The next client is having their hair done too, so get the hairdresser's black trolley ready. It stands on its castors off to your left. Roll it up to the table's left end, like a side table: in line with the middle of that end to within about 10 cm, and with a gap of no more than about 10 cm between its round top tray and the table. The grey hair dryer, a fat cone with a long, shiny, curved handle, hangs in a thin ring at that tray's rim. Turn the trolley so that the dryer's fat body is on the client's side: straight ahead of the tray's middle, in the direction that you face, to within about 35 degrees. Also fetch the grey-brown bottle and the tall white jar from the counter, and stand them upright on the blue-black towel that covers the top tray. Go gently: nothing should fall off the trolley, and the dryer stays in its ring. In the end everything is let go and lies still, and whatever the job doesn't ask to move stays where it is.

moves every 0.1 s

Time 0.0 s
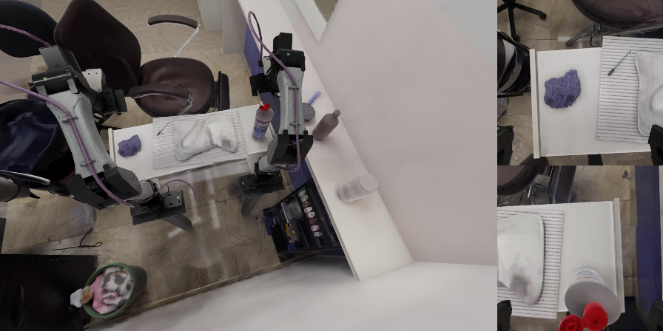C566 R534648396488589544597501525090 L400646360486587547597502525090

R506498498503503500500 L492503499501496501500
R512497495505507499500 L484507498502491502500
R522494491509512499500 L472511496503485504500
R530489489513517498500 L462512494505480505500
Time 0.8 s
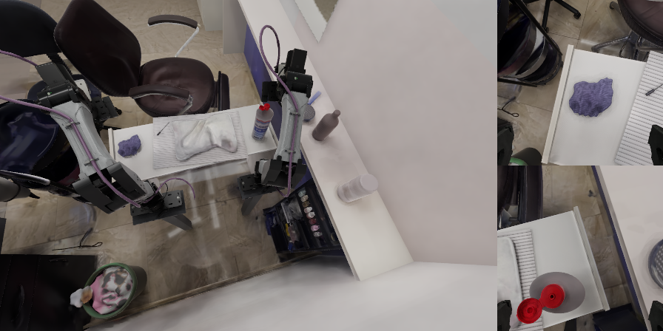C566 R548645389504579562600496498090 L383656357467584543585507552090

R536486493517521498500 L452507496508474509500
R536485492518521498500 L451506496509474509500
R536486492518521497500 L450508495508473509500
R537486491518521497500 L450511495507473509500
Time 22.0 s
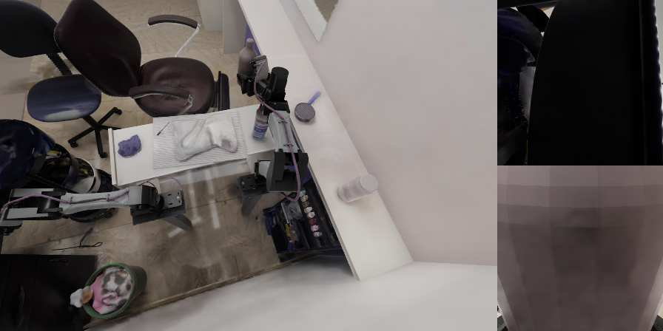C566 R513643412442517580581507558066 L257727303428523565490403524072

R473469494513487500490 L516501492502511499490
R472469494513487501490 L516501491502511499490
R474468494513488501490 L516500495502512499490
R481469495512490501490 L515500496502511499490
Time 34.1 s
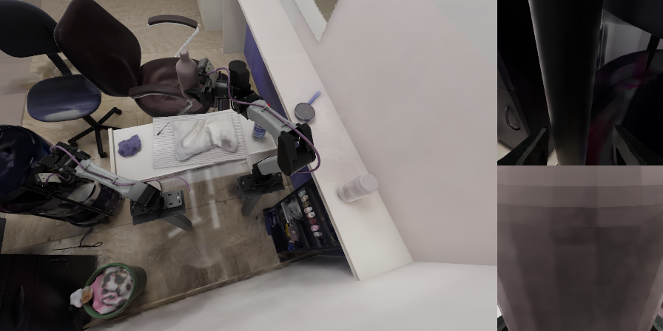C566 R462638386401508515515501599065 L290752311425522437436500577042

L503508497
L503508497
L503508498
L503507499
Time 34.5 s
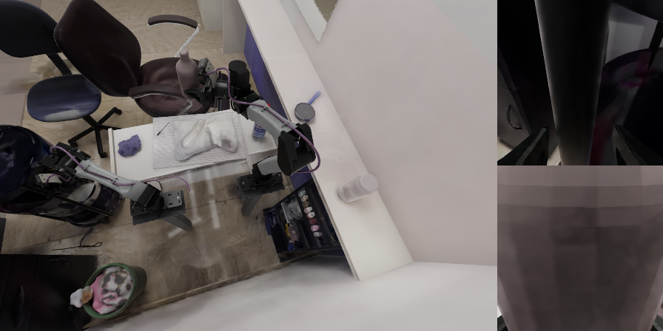C566 R462638386401508515515501599065 L290753310426523437436501577042

L502505499
hold
hold
hold
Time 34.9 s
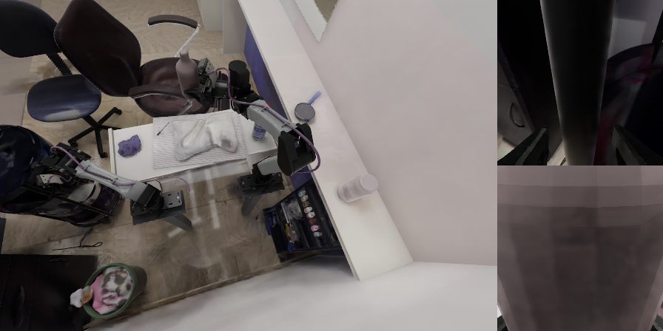C566 R462638386401508515515501599065 L291754310426523437436503577042

hold
L499499500500500501460
L499499500500500501460
L499498500500500501480
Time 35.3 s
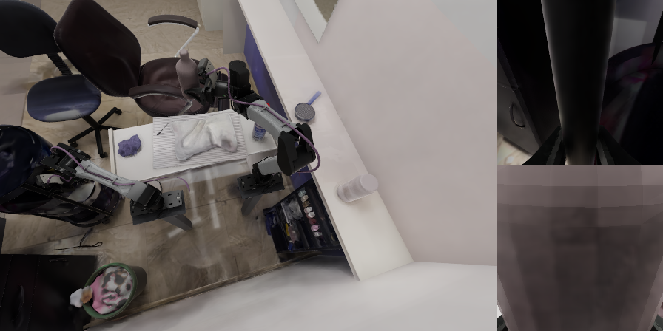C566 R462638386401508515515501599065 L291754310426523437436503576019

L499498501500500501481
L499499501500500501481
L499499501500500501481
L499498500500501501490
L499498498
L499499496501504501490
L500499493501506501490
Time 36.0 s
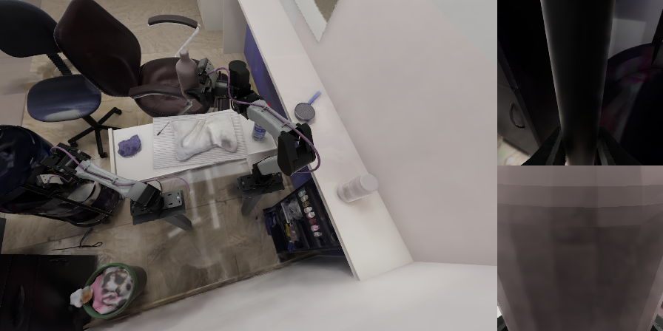C566 R462638386401508515515501599065 L291754310425523438436503577019

L500498488501510501490
L501498485501512500490
L501498482501515500490
L501498481501517500490
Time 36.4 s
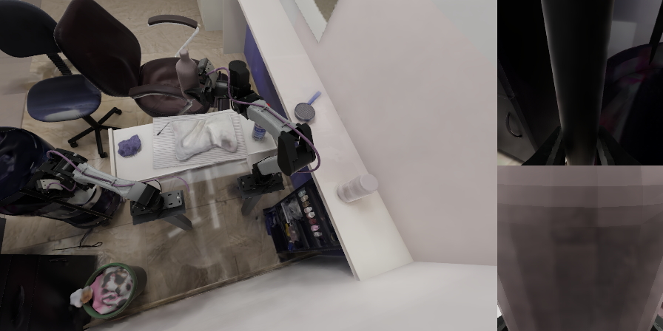C566 R462638386401508515515501599065 L292754304420522445444503583019

L501498480501520499490
L501498480502522499490
L501498482502524499490
L501498484502525499490
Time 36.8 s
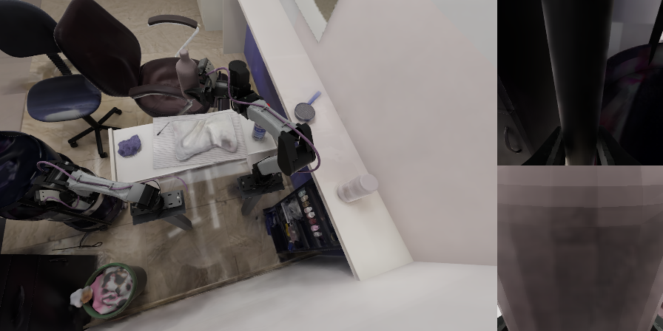C566 R462638386401508515515501599065 L293754293412522457457503590019

L501498487502525499490
L502498490502526498490
L503498492502527498490
L504498493502527498490
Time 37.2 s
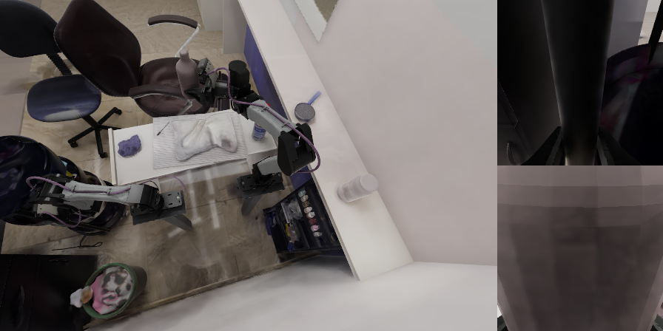C566 R462638386401508515515501599065 L294754283407522472472503596019

L505498494502528498490
L506498496502528498490
L508498496503528498490
L509498497503528498490
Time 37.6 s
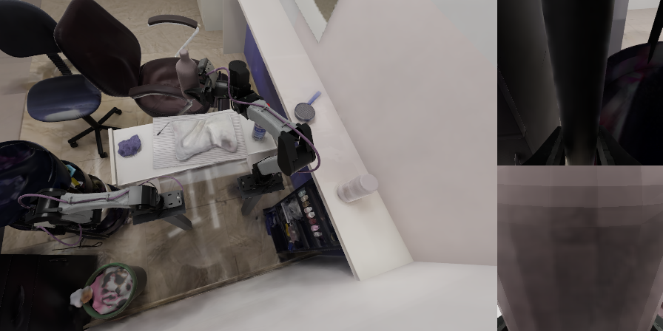C566 R462638386401508515515501599065 L296754273403522487487503599019

L511498497503528498490
L513497497503527498490
L515498496503527498490
L517498496503526498490
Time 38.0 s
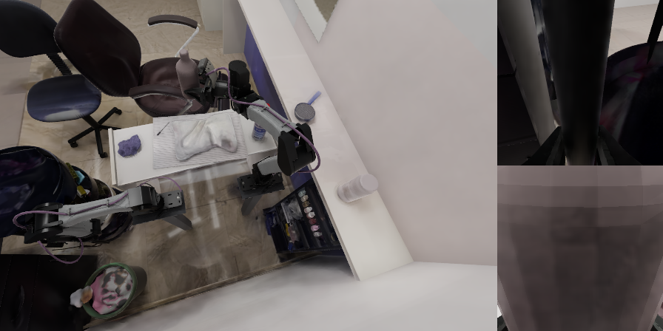C566 R462638386401508515515501599065 L300754263402522501502503600019

L518497497503525498490
L520497497503524498490
L521497502503523497490
L521497507503522497490
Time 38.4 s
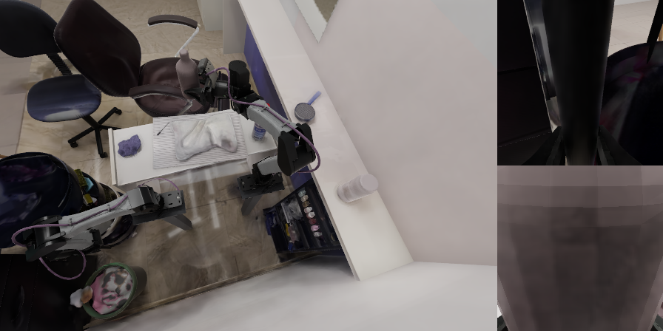C566 R462638386401508515515501599065 L305754255403522512513503599019

L516497518504521497490
L512497528504521498490
L506496539504523498490
L501496549504525498490
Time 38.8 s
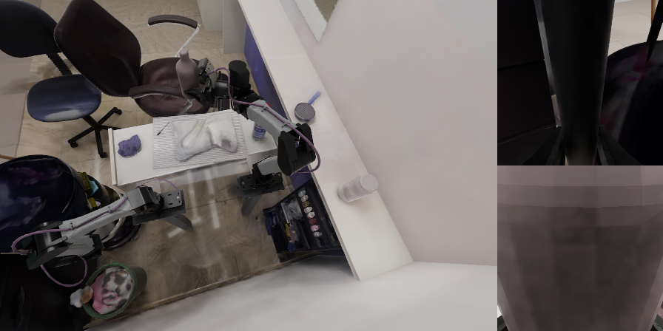C566 R462638386401508515515501599065 L308754252404522517518503598019

L496496558504529498490
L492496566504533498490
L489496574504536498490
L488496581504539498490
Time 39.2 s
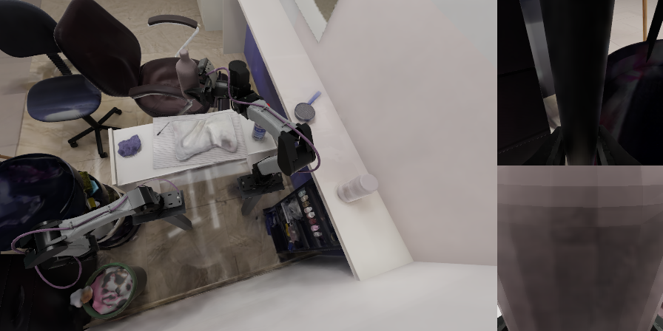C566 R462638386401508515515501599065 L303754254405523523524503597019

L495497577504536498490
L497497580504538498490
L504497573504535498490
L503497573504537499490
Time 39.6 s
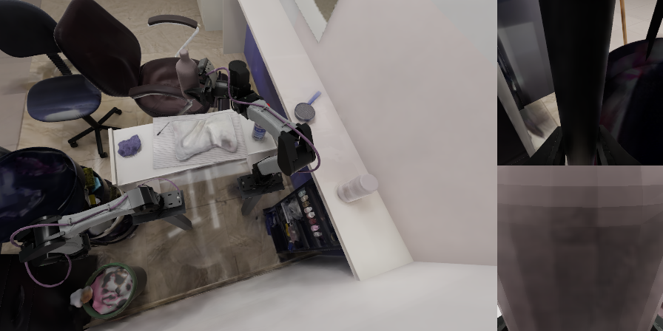C566 R462638386401508515515501599065 L298754262409524534536503593019

L502497574505538499490
L499497574505540499490
L499497575505540499490
L499497576505541499490
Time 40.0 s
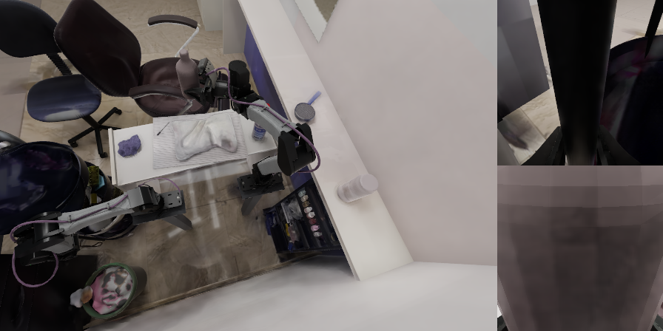C566 R462638386401508515515501599065 L291754270417526549551503586019

L501497575506541499490
L503497574506541499490
L507497571507539500490
L511498566507537500490
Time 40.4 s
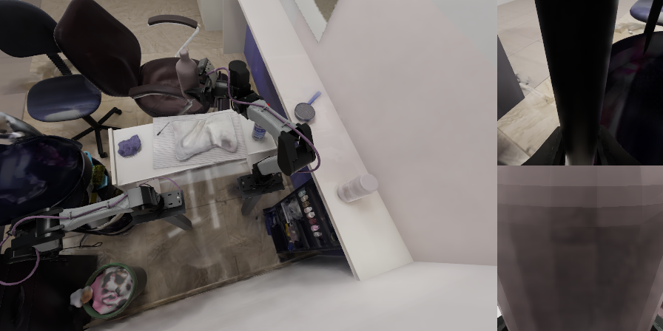C566 R462638386401508515515501599065 L284754279429528565568503573019

L516498558508532500490
L518498552508529500490
L519498547509526500490
L518498542509524500490
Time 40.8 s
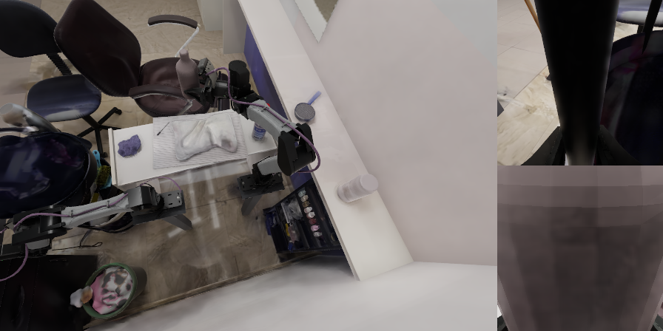C566 R462638386401508515515501599065 L282754286440528575578503562020

L518498538509521499490
L518498536508520499490
L517498536508519499490
L517498534509518499490
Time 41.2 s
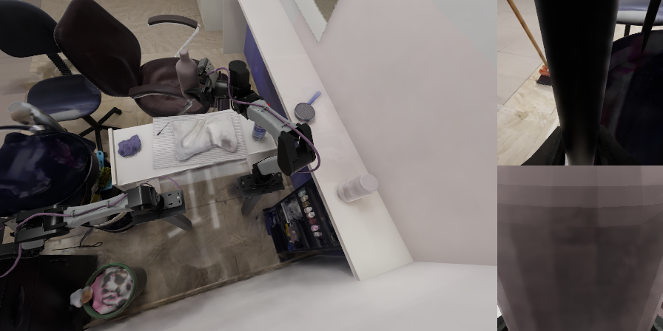C566 R462638386401508515515501599065 L281754288446529579583503556020

L518498534509517499490
L518498533509515499490
L519498532509514499490
L519498531509513499490
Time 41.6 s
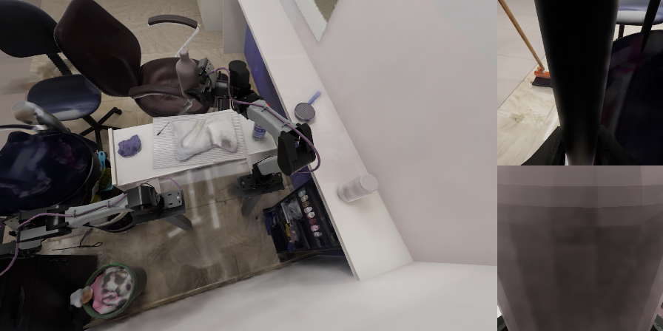C566 R462638386401508515515501599065 L280754289449529581585503553020

L519498530509513499490
L519498530509512499490
L519498529509512499490
L518497528509511499490
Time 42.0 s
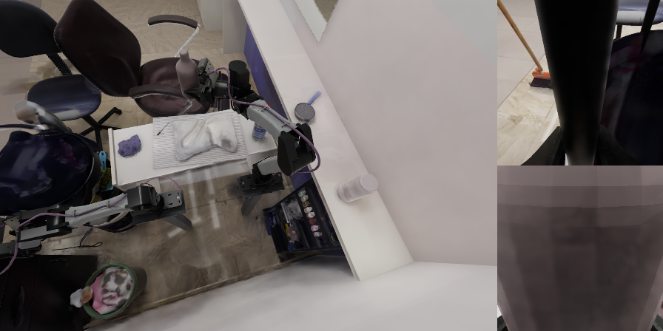C566 R462638386401508515515501599065 L281754290450528582586503551020

L517497526508511499540
L515497523508510499540
L512497518507507498540
L504497508503503500512
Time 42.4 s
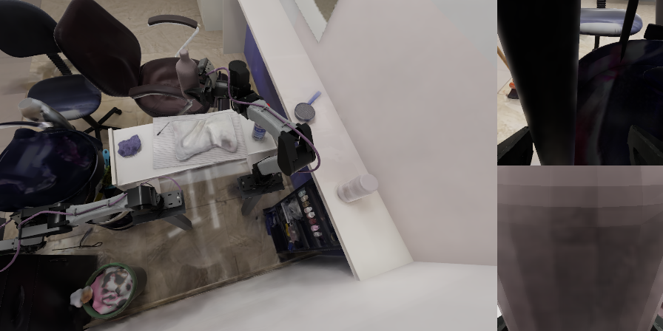C566 R462638386401508515515501599065 L286754297459522589591498542065

L497497500500499501507
L493497494498497501500
L492498490497496500500
L492498489497496500500
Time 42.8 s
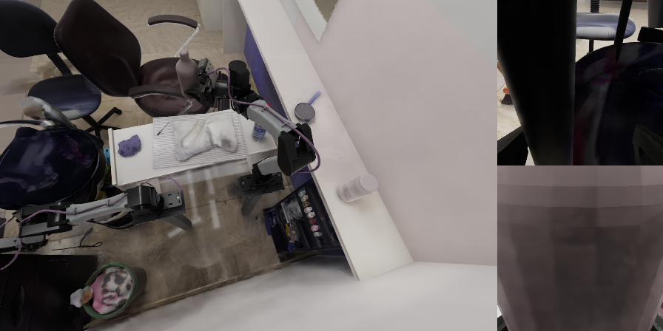C566 R462638386401508515515501599065 L287754299461520590592498540069

L492497490497496500500
L492498490497496500500
L493497491498497500500
L495496492
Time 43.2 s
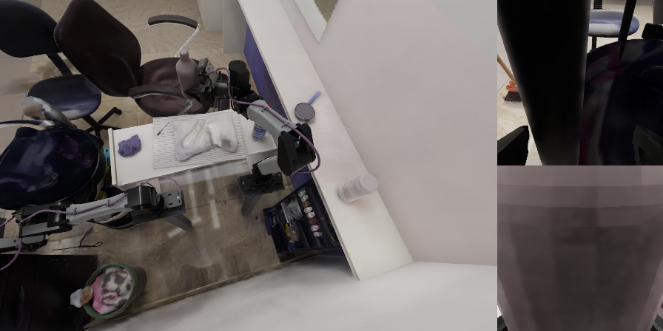C566 R462638386401508515515501599065 L286755299460522589591498542069

L496495493
L497495494
L497496496
L498496497
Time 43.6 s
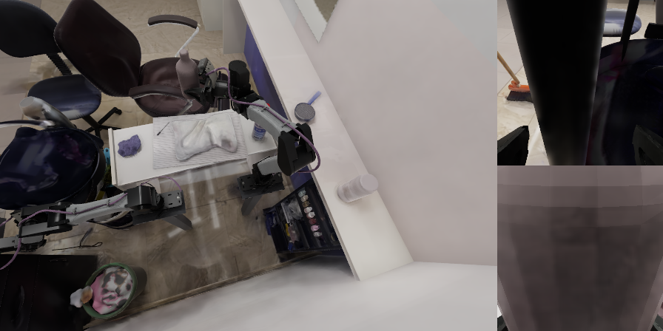C566 R462638386401508515515501599065 L285754298459522589591499542069

L499498497
L501500497
L501500498
hold
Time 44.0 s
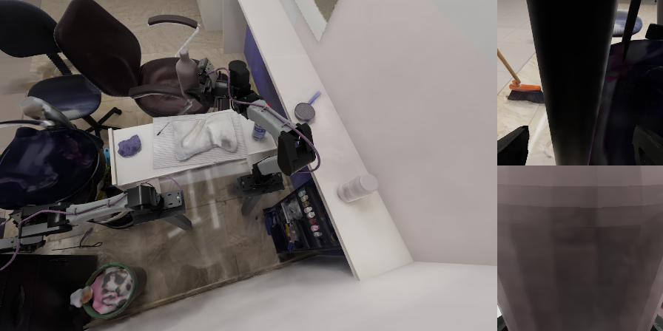C566 R462638386401508515515501599065 L285754298459522588591499542069

hold
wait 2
L506500490500497500500
L511500479500494500500
L516499467500491500500
